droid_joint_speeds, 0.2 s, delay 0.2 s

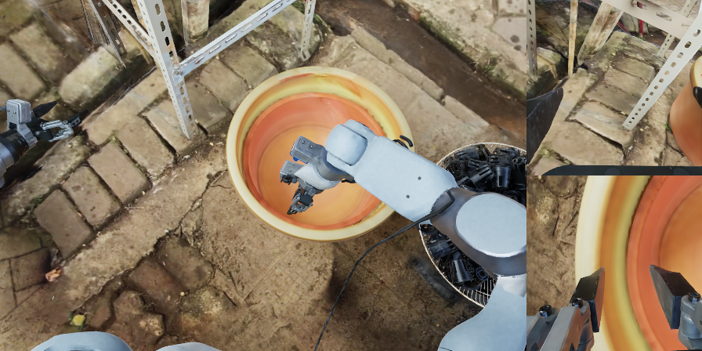R joints 29 83 -100 68 73 -31 -46, 442 57 257, -26 26 -93, 96 -2 -27, 39. L joints 103 -32 -70 -83 -67 22 35, 453 609 419, 89 -19 -41, -7 -95 30, 101. Camera 138 26 1332, 31 11 -94, 33 -94 0

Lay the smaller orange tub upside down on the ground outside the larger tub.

[0.01, -0.04, 0.00, 0.05, 0.02, 0.01, 0.06, 1.00, 0.00, 0.00, 0.00, 0.00, 0.00, 0.00, 0.00, 0.00]
